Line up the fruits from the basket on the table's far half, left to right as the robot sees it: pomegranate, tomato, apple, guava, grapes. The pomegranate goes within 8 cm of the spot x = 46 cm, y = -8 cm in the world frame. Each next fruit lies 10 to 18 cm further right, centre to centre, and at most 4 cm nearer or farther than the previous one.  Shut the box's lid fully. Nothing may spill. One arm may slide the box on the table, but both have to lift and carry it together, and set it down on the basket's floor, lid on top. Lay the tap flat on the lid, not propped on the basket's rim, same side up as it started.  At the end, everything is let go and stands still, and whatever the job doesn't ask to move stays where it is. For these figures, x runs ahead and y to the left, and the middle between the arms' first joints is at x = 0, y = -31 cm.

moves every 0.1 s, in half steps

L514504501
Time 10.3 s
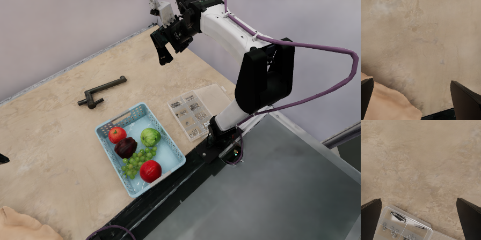C561 R489623390439571534554506584089 L377620284490587548588485545089

L531506504497498499500
L573516506494496501500
L609516513493496504500
L641516514492492506500
L648514515493486508500
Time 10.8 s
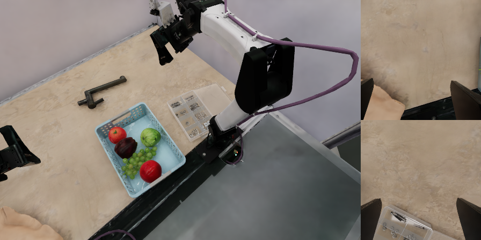C561 R489623390439571534554506584089 L393625286494591541590487542089

L647520517492480506500
L645528518492474506500
L642530520490472507500
L642530520490470507500
L642534520489468506500
